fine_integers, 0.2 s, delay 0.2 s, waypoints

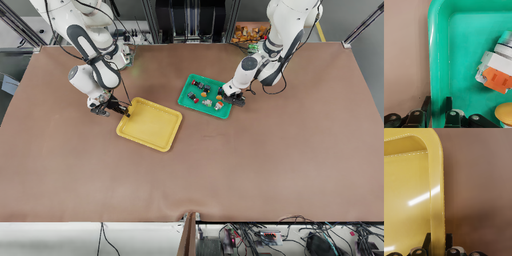R 423 -389 55, 13 31 -94, -32 -89 -33, 15. L 327 262 27, 0 -1 -100, -35 -94 1, 16. Camera 828 26 939, -34 -2 -94, 0 100 -2
42261,-38855,5543,-27670,4829,-1150,1471,32701,26167,2741,30848,-5635,3,1583

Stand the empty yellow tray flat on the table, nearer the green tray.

44611,-30319,4657,-27628,4046,-753,0,32181,26496,2603,30859,-5617,12,43
